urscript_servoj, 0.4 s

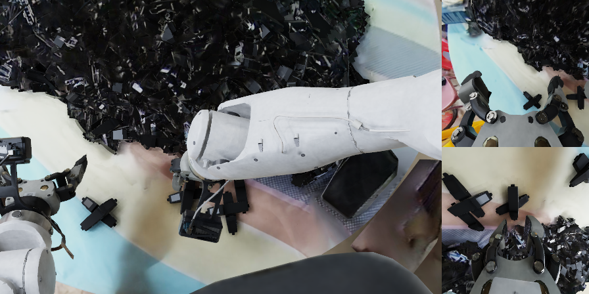R joints 18 -77 -39 -92 -69 -40 5, 380 13 47, 1 27 -96, 41 88 25, 35. L joints 88 -58 -81 -126 62 16 -56, 456 242 142, 79 -13 -59, -16 -99 0, 120. Camera 188 7 968, 25 -7 -97, -26 -97 0
servoj([0.3158, -1.3458, -0.6772, -1.6070, -1.2120, -0.7039, 0.0864]) # right
rq_move(180) # right
servoj([1.5357, -1.0096, -1.4130, -2.1948, 1.0877, 0.2811, -0.9810]) # left
rq_move(0) # left

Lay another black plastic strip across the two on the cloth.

servoj([0.2962, -1.3464, -0.6904, -1.6105, -1.2281, -0.6675, 0.1038]) # right
rq_move(194) # right
